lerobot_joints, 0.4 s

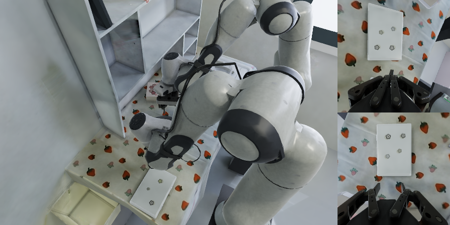R joints 24 21 2 -130 13 150 -98, 468 -49 57, -6 13 -99, 92 39 0, 70. L joints -22 5 11 -151 -25 142 76, 362 194 66, -23 -22 -95, -87 -39 30, 0. Camera 153 578 989, 28 -53 -80, -89 -46 0
{"right_j1.pos": 24.1, "right_j2.pos": 21.0, "right_j3.pos": 1.9, "right_j4.pos": -129.6, "right_j5.pos": 13.4, "right_j6.pos": 149.7, "right_j7.pos": -98.4, "right_grip.pos": 80, "left_j1.pos": -22.3, "left_j2.pos": 4.9, "left_j3.pos": 11.4, "left_j4.pos": -150.7, "left_j5.pos": -25.3, "left_j6.pos": 141.7, "left_j7.pos": 75.9, "left_grip.pos": 0}

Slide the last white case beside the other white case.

{"right_j1.pos": 22.5, "right_j2.pos": 22.9, "right_j3.pos": 3.2, "right_j4.pos": -127.9, "right_j5.pos": 16.3, "right_j6.pos": 149.7, "right_j7.pos": -101.5, "right_grip.pos": 80, "left_j1.pos": -22.1, "left_j2.pos": 8.7, "left_j3.pos": 10.6, "left_j4.pos": -147.8, "left_j5.pos": -28.3, "left_j6.pos": 143.3, "left_j7.pos": 79.6, "left_grip.pos": 0}
